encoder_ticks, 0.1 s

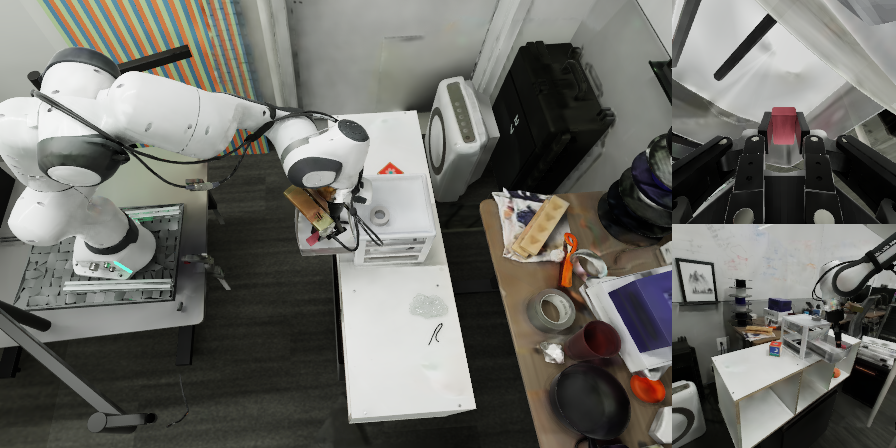R joints -21 22 24 -113 -23 116 -21, 535 -35 402, -26 -20 -94, 59 -80 0, 21. Camera 559 -516 1403, 2 45 -89, 100 -6 -1
1805,2298,2317,759,1791,3369,1804,21

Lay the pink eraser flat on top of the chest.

1806,2267,2330,786,1822,3320,1783,0
